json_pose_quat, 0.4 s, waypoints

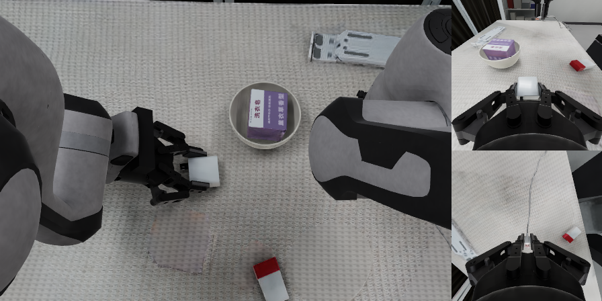R 394 -216 121, -2 6 -100, -89 45 4, 14. L 418 27 30, 8 -78 -62, -100 -10 0, 46. Camera 108 -22 859, 38 0 -92, 1 -100 0
{"right": {"position": [0.394, -0.216, 0.121], "rotation": [0.010, -0.522, 0.853, 0.030], "gripper": 0.014}, "left": {"position": [0.418, 0.027, 0.030], "rotation": [0.292, 0.666, -0.604, 0.326], "gripper": 0.046}}

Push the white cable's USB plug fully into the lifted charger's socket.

{"right": {"position": [0.370, -0.179, 0.161], "rotation": [0.034, -0.484, 0.874, 0.022], "gripper": 0.000}, "left": {"position": [0.420, 0.019, 0.088], "rotation": [0.294, 0.665, -0.605, 0.324], "gripper": 0.006}}
